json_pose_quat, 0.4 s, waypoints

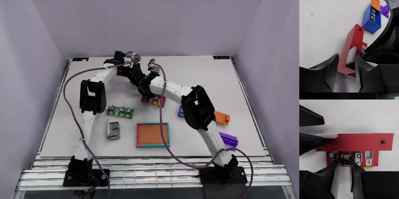R 425 7 73, 64 -20 -75, -30 -95 0, 15. L 489 31 92, -13 -97 -18, -91 5 41, 35. Camera -172 7 881, 56 1 -83, -2 -100 -2
{"right": {"position": [0.425, 0.007, 0.073], "rotation": [0.054, 0.923, -0.141, 0.353], "gripper": 0.015}, "left": {"position": [0.489, 0.031, 0.092], "rotation": [0.561, 0.618, -0.456, 0.308], "gripper": 0.035}}

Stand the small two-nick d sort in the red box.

{"right": {"position": [0.423, 0.008, 0.064], "rotation": [0.052, 0.923, -0.132, 0.358], "gripper": 0.000}, "left": {"position": [0.489, 0.030, 0.093], "rotation": [0.562, 0.618, -0.455, 0.309]}}
